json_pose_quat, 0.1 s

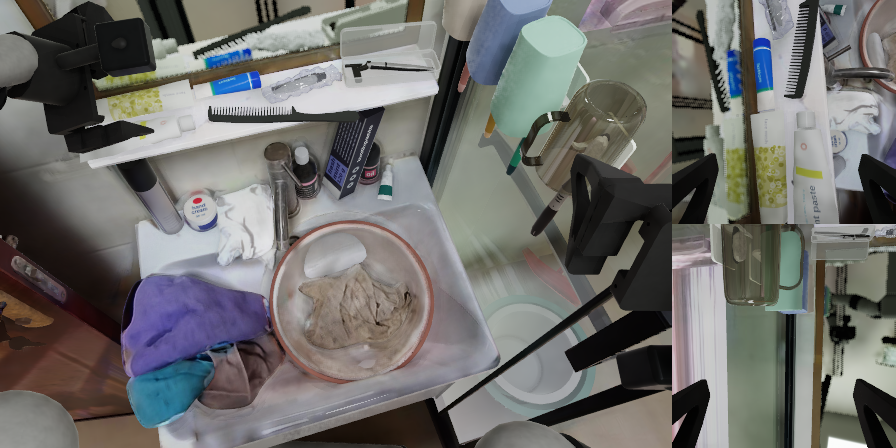R 277 -242 697, 93 2 -37, -3 100 -2, 90. L 469 203 560, 53 -37 -76, -85 -20 -49, 89. Camera 90 -44 954, 48 3 -88, 4 -100 -1
{"right": {"position": [0.277, -0.242, 0.697], "rotation": [0.563, -0.015, 0.826, 0.001], "gripper": 0.090}, "left": {"position": [0.469, 0.203, 0.560], "rotation": [0.043, -0.694, 0.631, -0.344], "gripper": 0.089}}

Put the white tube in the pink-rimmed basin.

{"right": {"gripper": 0.089}, "left": {"position": [0.463, 0.211, 0.541], "rotation": [0.034, -0.735, 0.603, -0.309]}}
